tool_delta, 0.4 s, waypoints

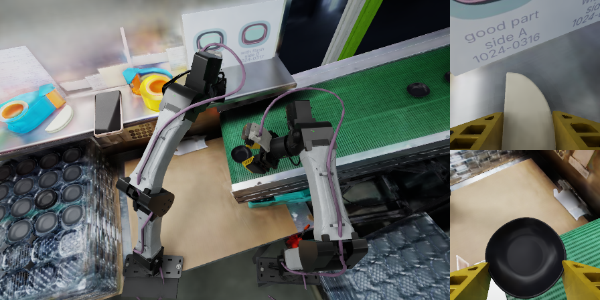R 59 611 359, -75 64 18, 22 -1 97, 54. L -47 528 567, 11 53 84, 99 3 -15, 37. Camera 927, -1 85 52, 100 2 0

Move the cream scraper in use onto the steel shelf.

R516462532516504490493 L492511523493499502493
